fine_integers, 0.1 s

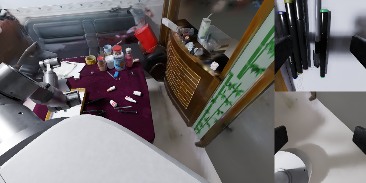R 361 -370 52, 43 1 -90, -2 -100 -1, 94. L 256 884 58, 0 0 -100, 64 -77 0, 79. Base. Head 34 49. Camera 50 36 870, 54 38 -75, 57 -82 -1
36139,-36954,5238,-30539,325,-6911,9363,25605,88448,5840,-29536,-10637,-73,7928,0,0,0,6005,8483

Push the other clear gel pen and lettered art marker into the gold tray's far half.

36140,-36954,5240,-30538,324,-6918,9363,25654,88459,5912,-29573,-10483,-65,7924,0,0,-4,6003,8483
